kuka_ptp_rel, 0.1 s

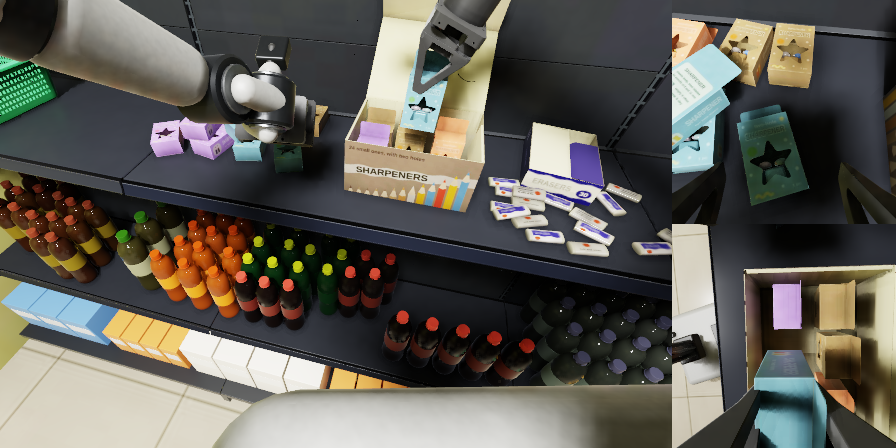R joints -97 38 -69 -86 46 53 -63, 531 -70 187, 8 36 -93, 95 -31 -4, 28. L joints -107 36 -115 -92 128 -3 19, 572 135 91, 77 -12 -63, -15 -99 0, 71. Torso joints 702. Base. Camera 67 58 386, 69 -1 -73, -1 -100 0

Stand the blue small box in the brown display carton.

R: PTP_REL {A1 -0.12, A2 0.01, A3 -0.30, A4 -0.29, A5 -0.23, A6 -0.05, A7 0.25}
R: GRIP(24.9)
L: PTP_REL {A1 0.15, A2 -0.45, A3 -0.34, A4 0.16, A5 0.32, A6 -0.35, A7 0.00}
L: GRIP(71.7)
